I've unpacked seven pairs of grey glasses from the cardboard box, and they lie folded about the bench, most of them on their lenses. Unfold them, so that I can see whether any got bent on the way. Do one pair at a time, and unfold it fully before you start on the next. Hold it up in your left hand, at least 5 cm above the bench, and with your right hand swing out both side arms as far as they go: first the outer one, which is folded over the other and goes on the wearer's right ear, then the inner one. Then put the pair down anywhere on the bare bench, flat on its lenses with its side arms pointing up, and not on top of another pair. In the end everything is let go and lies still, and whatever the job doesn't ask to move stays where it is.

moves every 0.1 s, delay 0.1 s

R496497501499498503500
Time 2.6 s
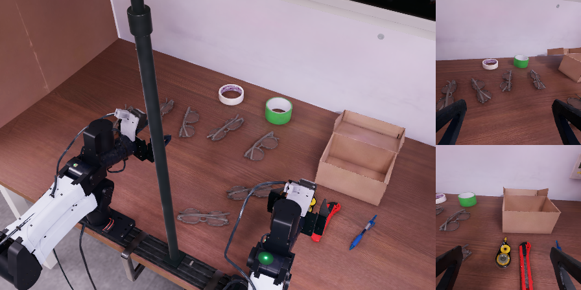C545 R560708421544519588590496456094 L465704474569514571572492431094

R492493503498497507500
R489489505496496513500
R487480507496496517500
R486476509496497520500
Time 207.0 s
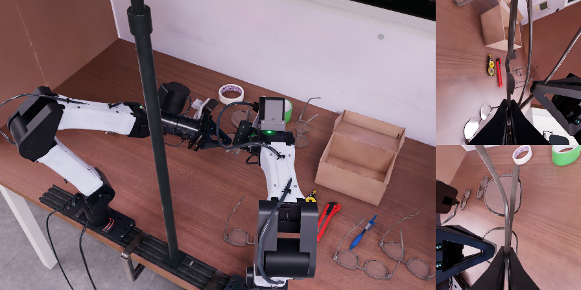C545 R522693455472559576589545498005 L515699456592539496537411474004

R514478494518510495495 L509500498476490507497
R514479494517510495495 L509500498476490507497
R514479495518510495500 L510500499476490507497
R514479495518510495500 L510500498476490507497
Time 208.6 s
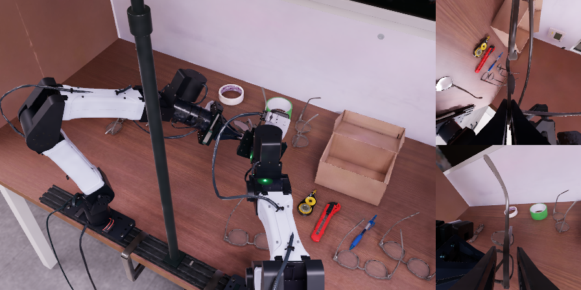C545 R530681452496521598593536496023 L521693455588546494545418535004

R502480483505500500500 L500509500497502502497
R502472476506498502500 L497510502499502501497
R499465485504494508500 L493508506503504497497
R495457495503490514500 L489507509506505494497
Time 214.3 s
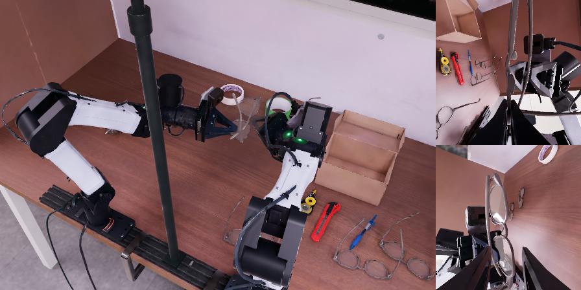C545 R529681454444532577545589496034 L518684452596508475502403477004

R501488502504500498500 L500503499
R501488502504499498500 L500502499
R501488502504499498500
R501488502504499498500
R499487505505500498500 L500500500
R497487507505500498500 L500499500
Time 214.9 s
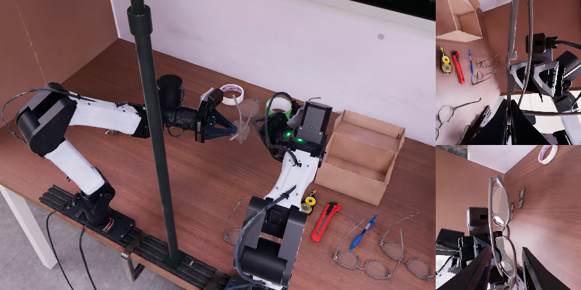C545 R529681454444532577545589496034 L518685452596509475503403477004

R495486510505500499500
R495486512505501500500 L501497500
R495487513505501500500 L501497500
R495489513504502500500 L501497501
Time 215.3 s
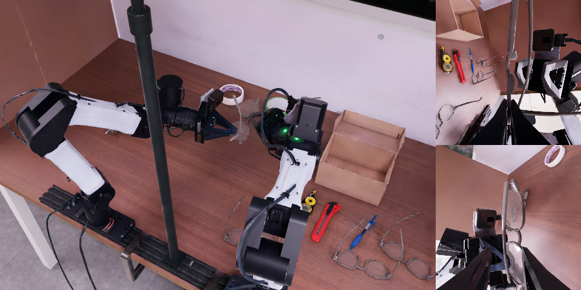C545 R526678457444528578546589501034 L518685452596509475504403478004

R496491512503502501500 L501497501
R497491511503502501500 L501497500
R499493509 L501496500
R499494508 L500497501
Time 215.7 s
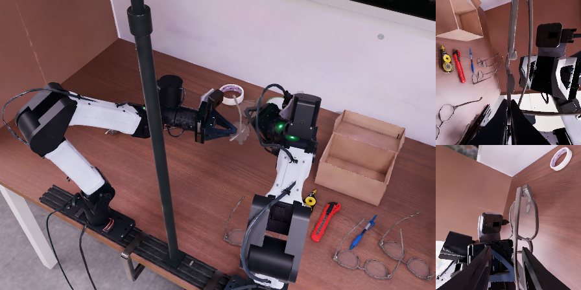C545 R524677459444526578546589503034 L518685452596510475504403478004

R501500505500501500466 L500496501
R501505503499501500466 L501496500
R502503502499501500489 L501496500
R502501501 L500496500
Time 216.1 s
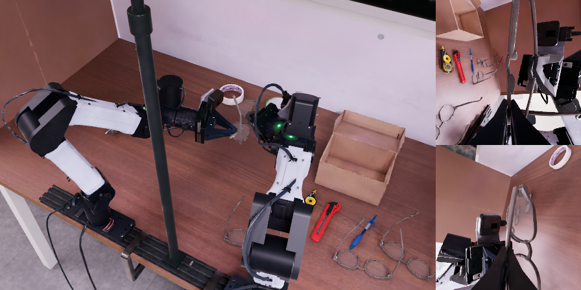C545 R524678460444527578545589501003 L518685452596510475504403477004

R502501501 L500496500
R502501501 L501496500
R503493501500501501498 L500500501505501498497
R504485502 L500503502508501497497
R504481499495501504498 L500509504515501495497
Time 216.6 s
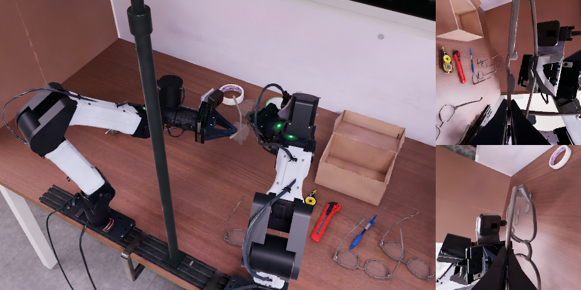C545 R524678460444528578544590500003 L518686452596510475503403475004

R505479497493500506498 L501513507519502494497
R504480495491500507498 L501516507522502494497
R503481495491500508498 L501517507524502494497
R502481494491499508498 L500517508524502494497
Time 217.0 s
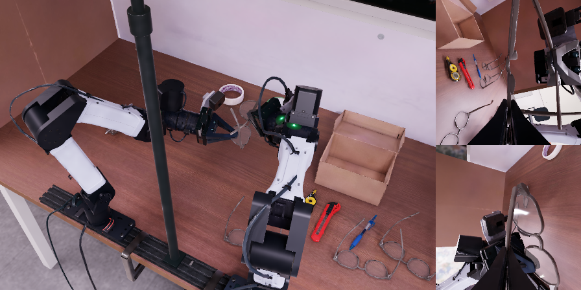C545 R525675458443536574538591486003 L519690452596509473496410456004

R503481494491499509498 L501517509525502494497
R503483494491499509498 L501517510525502494497
R503483493492498508498 L501517510525502493497
R503484493493497508498 L501516511525501493497
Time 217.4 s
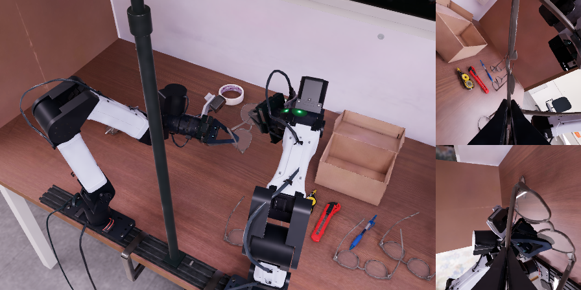C545 R525672455440542569530591470003 L520695454595509472488424436004

R503485493493497507498 L501516511525501494497
R503486493494496507498 L502514511525501493497
R503487494494496507498 L504511512525502492497
R503490495495496506498 L504510511523502493497
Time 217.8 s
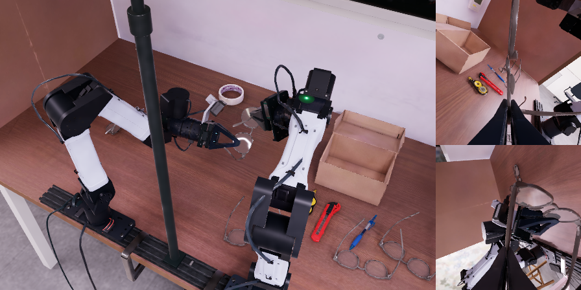C545 R526671452436546561522587456003 L521700455595510471481443420004

R503492496496497505498 L503508510521501494497
R502493497499497503498 L503504509517501495497
R501493497499498503498 L503502509515501495497
R500493499500499503498 L502499507510500496497
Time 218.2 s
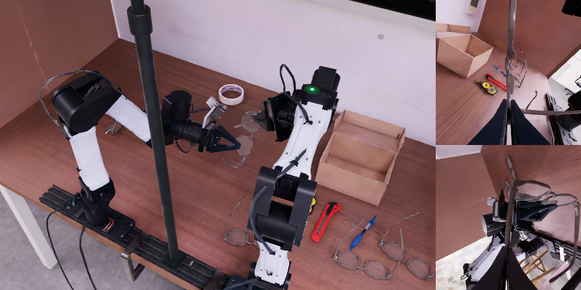C545 R526673451433549556521585451003 L521703456595511470479452415004

R499494500501501503498 L501495504506500498497
R498493500502501504498 L501494504505499498497
R498494498501501504498 L501495503505500498497
R499494498501501504498 L501496503505500498497
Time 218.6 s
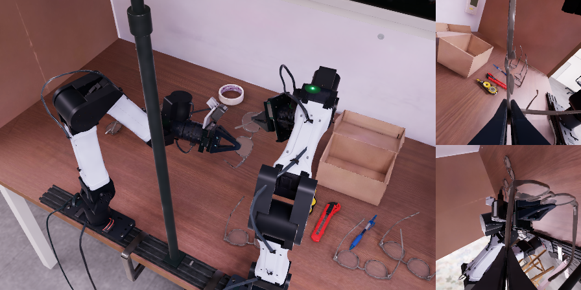C545 R526673451433550555522584451003 L521703456595511470479452415004

R499494498501501504498 L501496503505500498497
R499494498501501504498 L501496503505500498497
R498494498501501504498 L501496503505499498497
R498494498501501504498 L501496503505499498497
R498493498501501504498 L501496503505499498497
R498493498501501503498 L501496503505499497497
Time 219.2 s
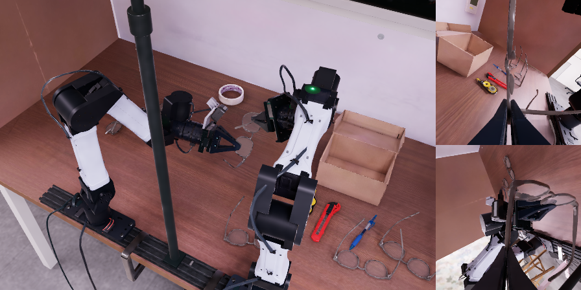C545 R526673451433550555522584451003 L521704456595512470479452415004

R498493498501501503498 L501496503505499497497
R498493498501501503498 L501496503505499498497
R498494498501501504498 L501497503505500498497
R498494498501501504498 L501496503505500498497
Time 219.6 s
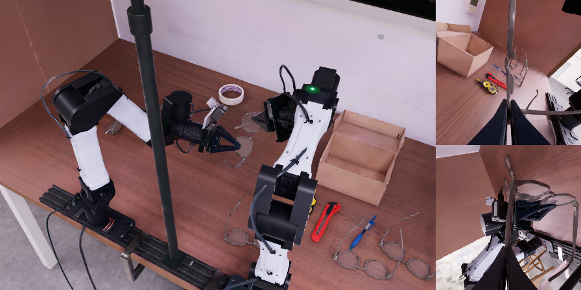C545 R526673451433550556522584451003 L521703456595511470479452415004

R498494498501501503498 L501496503505499498497
R498494498501500503498 L501496504505499498497
R498494498501500503498 L501496504505499498497
R500496499500500502498 L501497503504499498537
R501499500500500501498 L501498502502500499537
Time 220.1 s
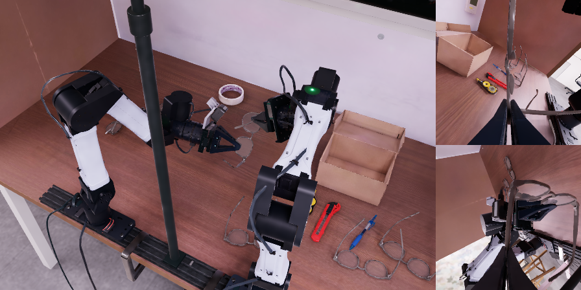C545 R526673451433549556520584450003 L521703456595512470478453415017

L501498502500499500523
L501498502
R501498499 L497498503500500500500
R501496499 L493499503
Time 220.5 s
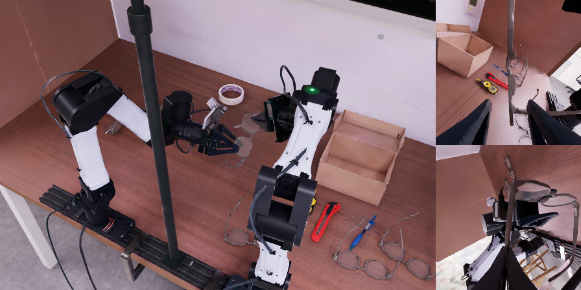C545 R526673451433549556520584450003 L521704455594512469478453415040

R500497499 L484497507
R500497500 L476495511
R500503503498500502498 L470492519503496499500
R499509506495500503498 L467490523504494499500
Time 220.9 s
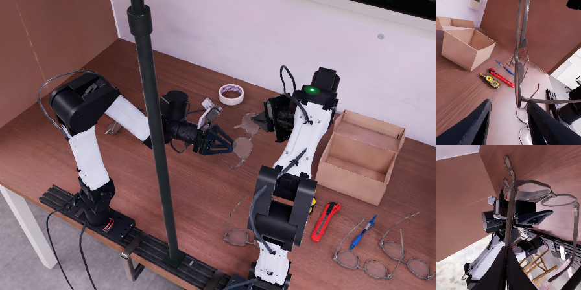C545 R526673451433549556519584449003 L515706459595514471482450415040

R499511507494500504498 L472490521505494498500
R498516508490501506498 L478493526506491499500
R495518508488501507498 L481498532506487502500
R493517507489501506498 L485499531506487502500
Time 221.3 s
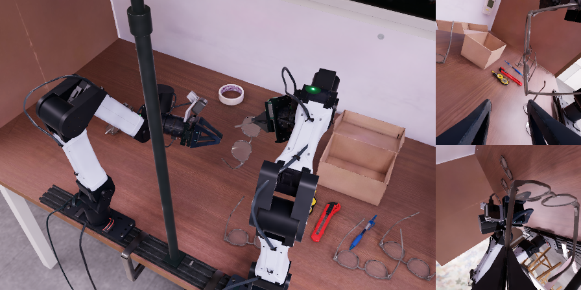C545 R526677452432551553514580442003 L506706467597517481492451413040

R492518506488501507498 L487496537509484502500
R491520506487501507498 L487494543510482503500
R492521506487501506498 L488492542510482503500
R491524506485501507498 L486492545510482504500
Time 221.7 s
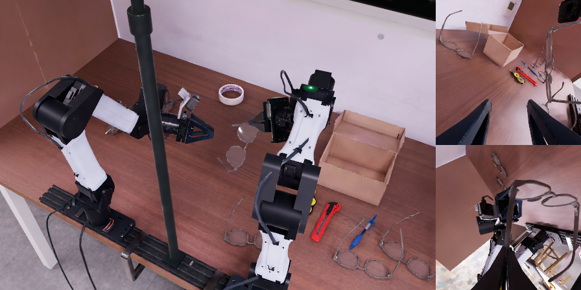C545 R524681454430552548508573432003 L502709476597523496508454412040

R491525505484502507498 L483492547510480505500
R492522504487501506498 L485490542510483504500
R491524503486501506498 L483490541510483505500
R490526503484502506498 L479491544510482506500
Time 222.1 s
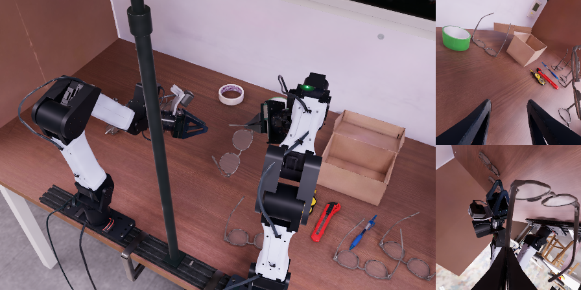C545 R522686455428553544503565424003 L497713485595530510523457413040

R490524503486501505498 L481489539510484505500
R490525502485502505498 L478490540510484506500
R490526502484502505498 L474491540510483507500
R491525501485502504498 L477490537510485506500
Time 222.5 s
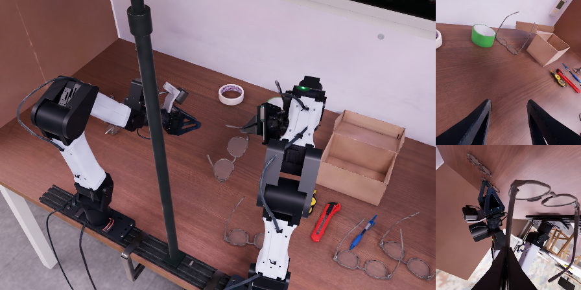C545 R519691456425555538497554416003 L489717495588539526542462417040

R491527501484502504498 L474490537510484507536
R491528500483502504498 L470491538509483509536
R492526500485502503498 L472490535508485508517
R491528499483502503498 L469489535509485509500
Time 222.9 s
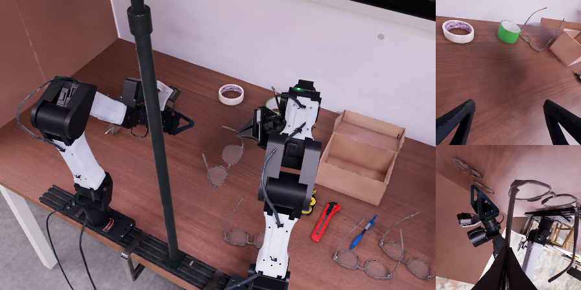C545 R517697456423556532492541409003 L481721502579547539556468424076

R489529498482502503498 L465490534509484510500
R490527498484502503498 L469489531508486509500
R490528497483502503498 L466489531508485510500
R490529497482502503498 L462489531508485511500
